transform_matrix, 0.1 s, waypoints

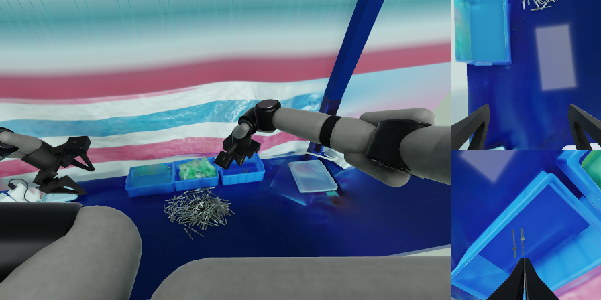R 551 9 61, 0 -2 -100, 61 80 -2, 1. L 416 426 150, 5 -46 -88, -99 -11 0, 73. Base. Camera 63 62 618, 70 0 -71, -1 -100 0
right matrix: -0.796 0.605 -0.002 0.551 0.605 0.796 -0.021 0.009 -0.011 -0.018 -1.000 0.061; gripper: 0.001
left matrix: 0.098 -0.994 0.051 0.416 -0.878 -0.110 -0.465 0.426 0.468 0.001 -0.884 0.150; gripper: 0.073
base: 0.000 0.000 0.000

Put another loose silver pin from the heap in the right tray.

right matrix: -0.796 0.605 -0.002 0.553 0.605 0.796 -0.021 0.013 -0.011 -0.018 -1.000 0.051; gripper: 0.000
left matrix: 0.104 -0.993 0.051 0.416 -0.879 -0.115 -0.462 0.426 0.465 0.003 -0.885 0.151; gripper: 0.074
